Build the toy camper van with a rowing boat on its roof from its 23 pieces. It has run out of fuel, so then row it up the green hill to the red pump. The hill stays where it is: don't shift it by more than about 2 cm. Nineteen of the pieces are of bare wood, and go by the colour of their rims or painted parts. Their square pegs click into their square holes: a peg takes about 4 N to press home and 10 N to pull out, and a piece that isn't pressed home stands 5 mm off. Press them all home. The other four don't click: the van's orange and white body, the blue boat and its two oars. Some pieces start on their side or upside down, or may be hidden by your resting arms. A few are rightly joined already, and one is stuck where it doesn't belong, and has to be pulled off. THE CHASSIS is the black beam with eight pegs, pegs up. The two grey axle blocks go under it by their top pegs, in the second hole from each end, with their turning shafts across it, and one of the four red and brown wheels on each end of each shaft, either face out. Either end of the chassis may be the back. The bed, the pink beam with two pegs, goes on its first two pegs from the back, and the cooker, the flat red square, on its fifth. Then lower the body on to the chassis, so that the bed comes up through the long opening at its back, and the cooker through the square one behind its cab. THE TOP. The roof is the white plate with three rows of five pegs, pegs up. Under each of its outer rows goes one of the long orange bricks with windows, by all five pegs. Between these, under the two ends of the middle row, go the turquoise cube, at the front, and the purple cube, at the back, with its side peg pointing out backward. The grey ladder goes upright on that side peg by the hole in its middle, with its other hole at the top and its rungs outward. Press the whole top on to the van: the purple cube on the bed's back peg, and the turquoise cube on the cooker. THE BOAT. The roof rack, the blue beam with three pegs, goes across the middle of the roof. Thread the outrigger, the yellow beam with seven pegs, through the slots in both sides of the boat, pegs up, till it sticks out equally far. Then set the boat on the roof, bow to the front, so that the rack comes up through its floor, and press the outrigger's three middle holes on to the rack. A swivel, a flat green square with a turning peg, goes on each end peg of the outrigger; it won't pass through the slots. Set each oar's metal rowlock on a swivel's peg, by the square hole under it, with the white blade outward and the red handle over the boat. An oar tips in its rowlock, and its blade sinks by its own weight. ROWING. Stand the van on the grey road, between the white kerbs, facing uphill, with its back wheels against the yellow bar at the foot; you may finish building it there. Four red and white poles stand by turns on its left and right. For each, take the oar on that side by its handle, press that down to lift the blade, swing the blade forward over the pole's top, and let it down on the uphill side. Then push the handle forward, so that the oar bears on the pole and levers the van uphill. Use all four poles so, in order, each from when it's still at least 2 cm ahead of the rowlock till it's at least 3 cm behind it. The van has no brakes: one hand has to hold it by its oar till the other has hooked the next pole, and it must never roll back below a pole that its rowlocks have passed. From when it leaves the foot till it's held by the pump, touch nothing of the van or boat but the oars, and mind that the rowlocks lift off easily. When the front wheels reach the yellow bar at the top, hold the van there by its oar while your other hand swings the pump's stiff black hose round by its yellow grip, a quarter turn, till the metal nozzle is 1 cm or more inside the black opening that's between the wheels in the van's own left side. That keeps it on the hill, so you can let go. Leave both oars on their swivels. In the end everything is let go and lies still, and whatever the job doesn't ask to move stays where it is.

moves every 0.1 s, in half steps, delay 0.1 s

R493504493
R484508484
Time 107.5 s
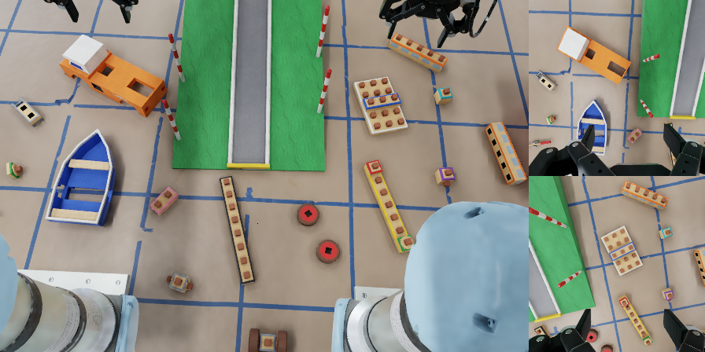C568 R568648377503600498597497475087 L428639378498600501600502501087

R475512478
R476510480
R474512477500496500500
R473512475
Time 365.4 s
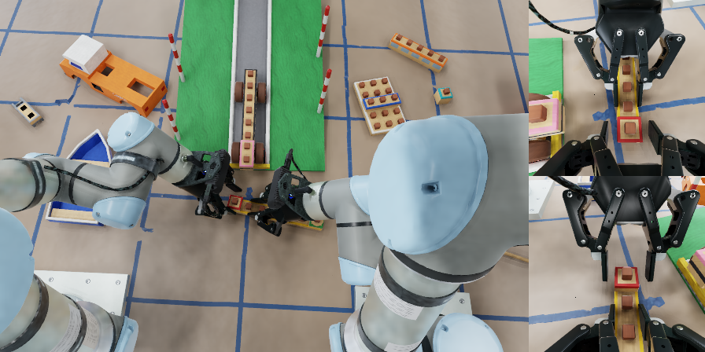C568 R492723320431571515521500598032 L484719322556582488479501402051

L502502499499500498460
L500502500500500500468
L494496495500500500469
L494496495500500500469
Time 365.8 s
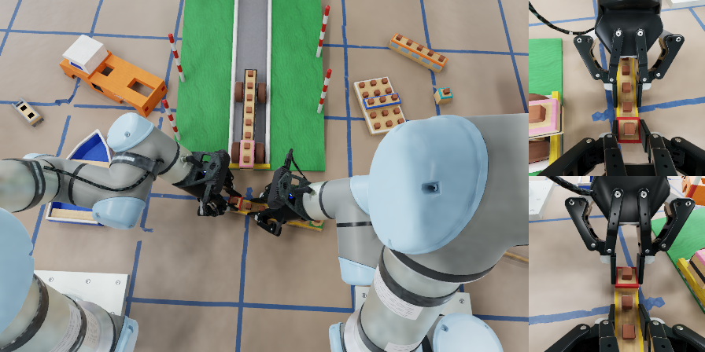C568 R492723320431570515521501598032 L484719322556582488479500402031

L494496495
L497498495
R504504502
R504504502
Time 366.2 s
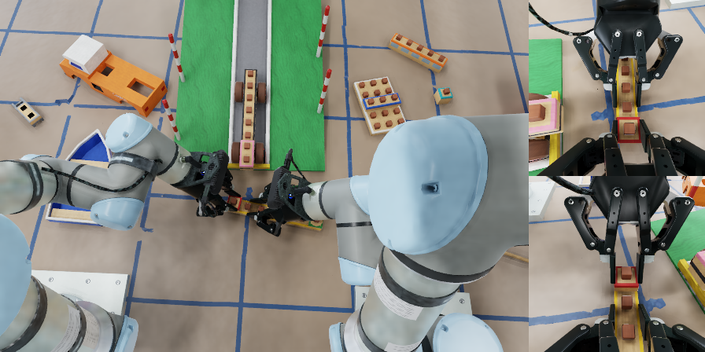C568 R492723320430570514521501598032 L484719321556582488479501402031

R504504502
R504504502
R504504502
R504504502
R504502502
R504502502
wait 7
L499498498
L499494498
L499490498
L499486498
L499484498
L499484498
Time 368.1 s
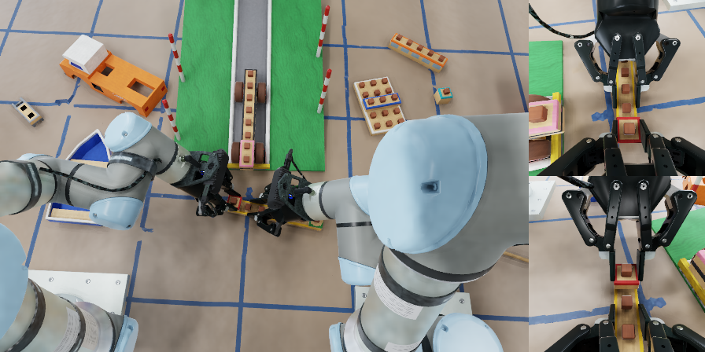C568 R492723320430570514521501598032 L484718321556582488479501402031

L499488498
L499492498
L500494500
hold
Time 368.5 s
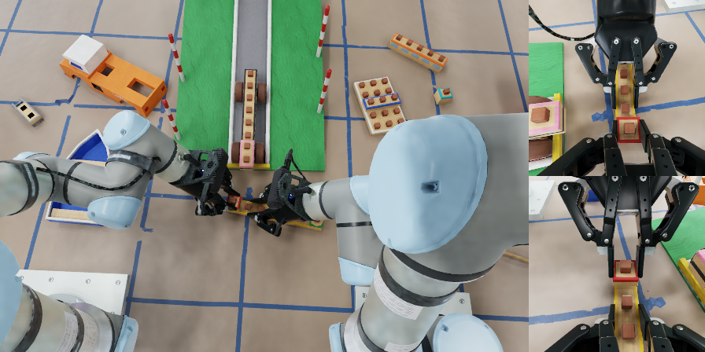C568 R492723320430570514521501598032 L484716321556582488479501402031

hold
hold
hold
hold
R501500502502500499520 L501488502
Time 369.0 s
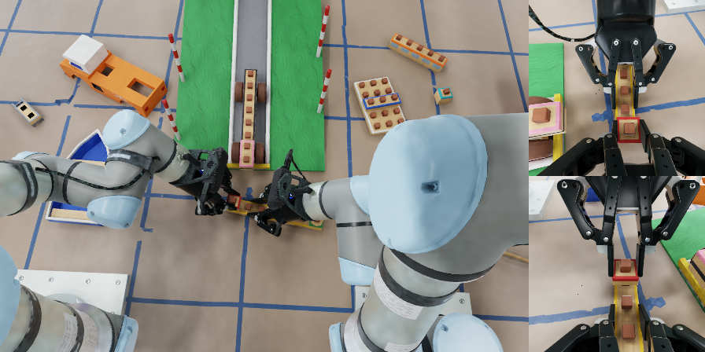C568 R492723320430570514521501598032 L484716321556582488479500402031

R501500502502500499520 L501476502
R501500502502500499520 L501466502
R501500502502500499520 L500470500
R507494500500500500515 L501468504500506500490
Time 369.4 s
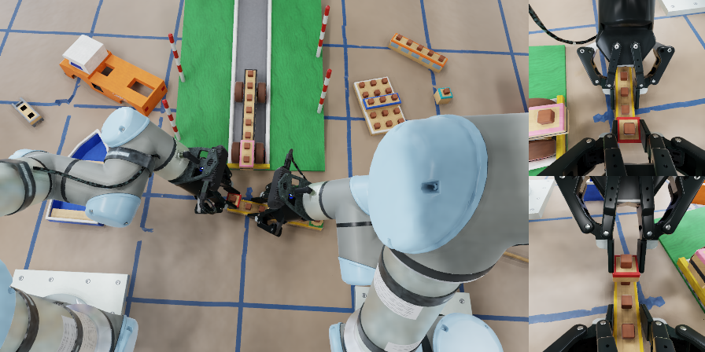C568 R492723320431571515521500598044 L484713321556582488479501402031

R513488498 L501466509498510501490
R518482495 L503462515499516503490
R521478495 L503458518499518503490
R517482496 L503468515501516502490
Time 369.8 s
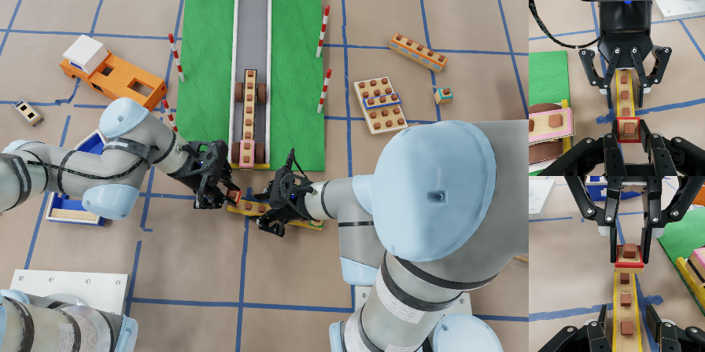C568 R493722320431571515521500598052 L484709322555582486475500403031

R521478495 L504468517501518502490
R524474496 L504470519501520502490
R527470493 L504468524501522502490
R531466493 L504468527501526504490
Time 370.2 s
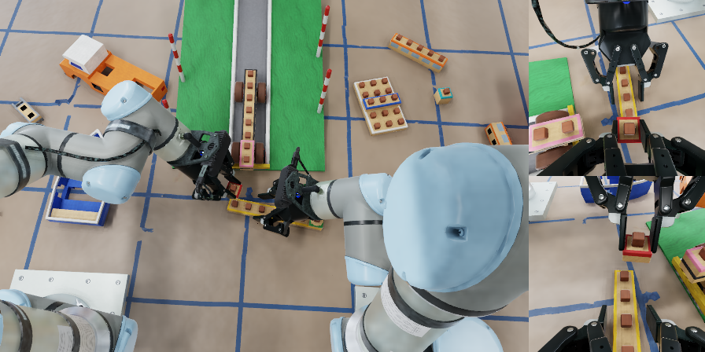C568 R496719319431571515521500598052 L484705325553583482467500406031

R531466493 L504470527501526504490
R534470496499502498500 L505472528501526504490
R536472499 L505472528499526503490
R540476501501506497500 L506474530501526502490
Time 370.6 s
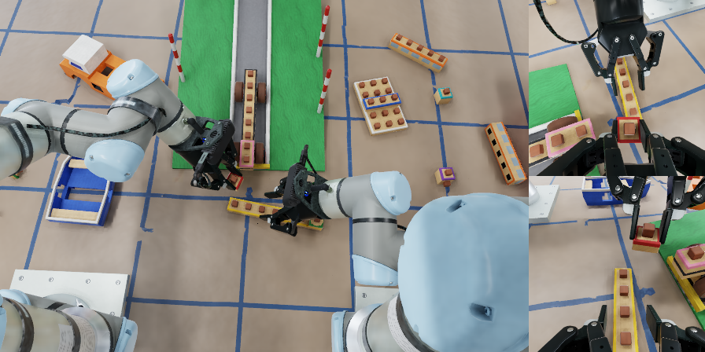C568 R500716319431571515521500598052 L485701328550584478459500409031

R542478505499506496500 L506474530501526502490
R545478505499508496500 L506474530502526503490
R535484505499506496500 L506482523501520502490
R535486505498506497500 L505484521501518502490
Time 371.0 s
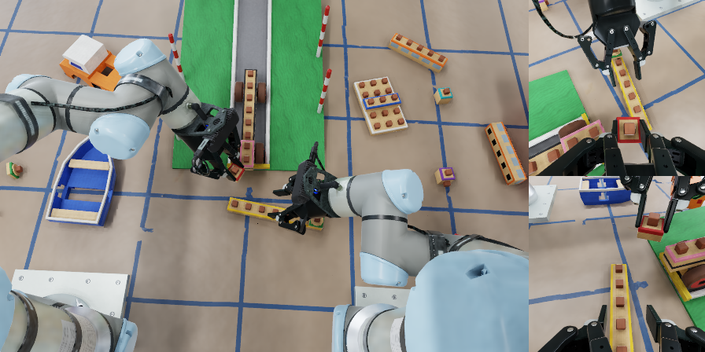C568 R505713319433572516523500597052 L485698332547584473449500414031

R538488505498506497500 L505488518499518503490
R542490508499508496500 L504488519499518503490
R546488510498510494500 L504488519499518503490
R547490511498510494500 L504488519501518502490
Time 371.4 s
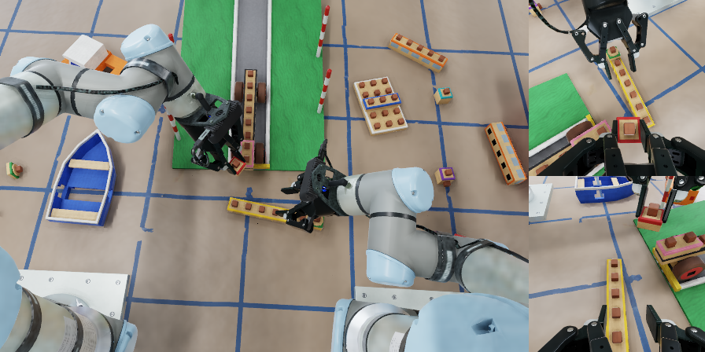C568 R509712320434573518526500597052 L486696335544585470443500418031

R548490510498510494500 L504488519501518502490
R548490510498510494500 L504486519501518502490
R543490509498510494500 L503488518501516502490
R541490510498510494519 L503490518501516502490
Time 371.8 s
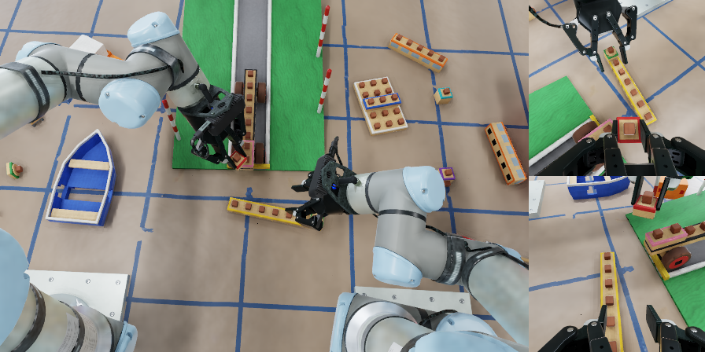C568 R515710321437575520530500595052 L486694337541585467437500422031

R542490512498510494519 L504490519501516502490
R545490512498510494519 L504490519501516502490
R548490513498510494519 L504490519501516502490
R549490515498510494505 L505490521501518502490
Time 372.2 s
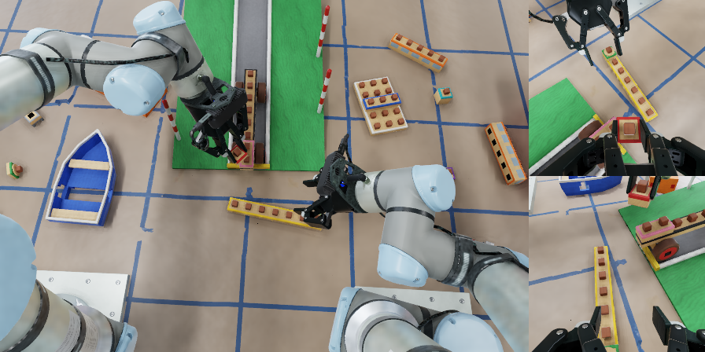C568 R520709322440577521534500594068 L486693340538586465432500426031

R549492515498510494500 L505490521501518502490
R549492515498510494500 L505490521501518502490
R545492512498510494500 L505492518501516502490
R545492512497510495500 L505492518501516502490
